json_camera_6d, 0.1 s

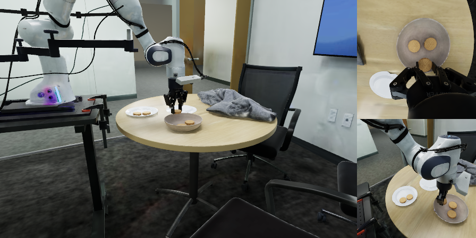R -9 -43 1130, 3 95 31, -74 23 -64, 46. Camera 415, 0 -94 -34
{"arm": {"position": [-0.009, -0.043, 1.130], "rotation": [0.676, 0.215, -0.705, -0.736, 0.231, -0.636], "gripper": 0.046}}

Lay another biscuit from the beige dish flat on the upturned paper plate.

{"arm": {"position": [-0.049, -0.061, 1.151], "rotation": [0.664, 0.254, -0.704, -0.748, 0.222, -0.626], "gripper": 0.006}}
